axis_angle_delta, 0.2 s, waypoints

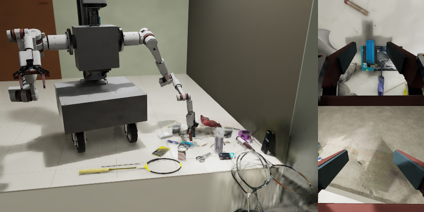R 723 -405 645, 77 -1 -64, -1 -100 1, 78. L 381 586 59, 10 8 -99, 66 -75 0, 56. Base. Camera 1967 -372 977, -86 38 -34, 40 92 0

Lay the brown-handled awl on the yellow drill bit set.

right position: 0.0 0.0 -0.1; rotation: -0.76 0.57 0.31 0.6
left position: 0.1 0.0 0.2; rotation: -0.16 0.24 0.96 0.4; gripper: 5.8
base: 0.0 0.0 0.0
